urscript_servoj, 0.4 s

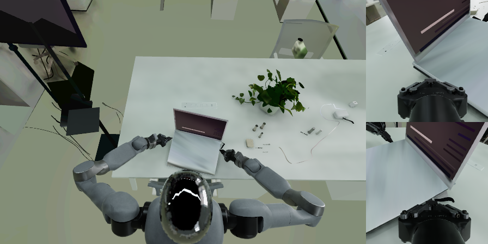R joints -42 22 -34 95 42 -2 -9, 488 -249 41, 62 50 -60, 71 -68 17, 0. L joints 20 -40 50 -82 -42 8 16, 572 90 46, 48 -63 -61, -86 -46 -19, 0. Camera -95 12 1377, 52 0 -86, 2 -100 1
servoj([-0.7405, 0.3875, -0.5900, 1.6576, 0.7352, -0.0370, -0.1600]) # right
rq_move(255) # right
servoj([0.3461, -0.6904, 0.8801, -1.4340, -0.7357, 0.1386, 0.2855]) # left
rq_move(255) # left

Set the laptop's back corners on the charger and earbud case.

servoj([-0.7123, 0.3553, -0.5758, 1.5570, 0.7334, 0.0967, -0.3397]) # right
rq_move(254) # right
servoj([0.4065, -0.7565, 0.8446, -1.5704, -0.7529, 0.2311, 0.1334]) # left
